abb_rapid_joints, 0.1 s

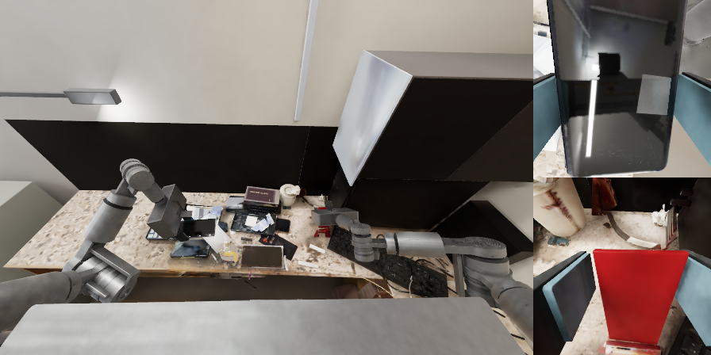R joints 145 -65 -11 88 4 -58 -85, 539 -270 103, 71 6 -70, 8 -100 0, 54. L joints -120 -90 119 -101 -32 120 39, 415 277 178, -6 -22 -97, -99 -10 8, 74. Torso joints 51. Base. Camera 72 1 774, 71 -2 -70, -2 -100 2
T_ROB_R: MoveAbsJ [144.6,-64.6,-11.3,87.8,4.4,-58.1,-84.8], vmax, fine, tool0;
T_ROB_R: g_MoveTo 54.3;
T_ROB_L: MoveAbsJ [-119.9,-89.5,119.4,-100.9,-32.0,120.2,39.3], vmax, fine, tool0;
T_ROB_L: g_MoveTo 73.6;
Set_torso [51.2];
Set_base [0.0,0.0,0.0];

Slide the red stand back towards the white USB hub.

T_ROB_R: MoveAbsJ [144.6,-64.8,-11.3,88.4,4.8,-59.2,-84.7], vmax, fine, tool0;
T_ROB_R: g_MoveTo 48.6;
T_ROB_L: g_MoveTo 66.7;
